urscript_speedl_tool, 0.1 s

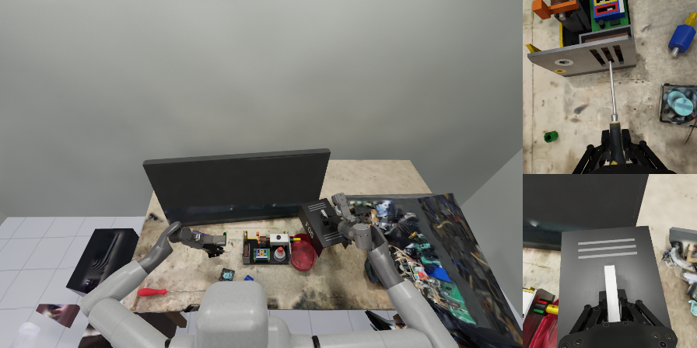R 310 906 603, -23 63 74, 95 -1 30, 14. L -186 1068 514, 55 83 13, -2 17 -98, 15. Camera 1149, 1 72 70, 100 -1 0

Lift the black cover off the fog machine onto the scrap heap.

speedl(in_tool([-0.043, 0.105, 0.036, -0.36, -0.01, 0.34]), a=5) # right
rq_move(255) # right
speedl(in_tool([0.000, 0.000, 0.000, 0.00, 0.00, 0.00]), a=5) # left
rq_move(255) # left
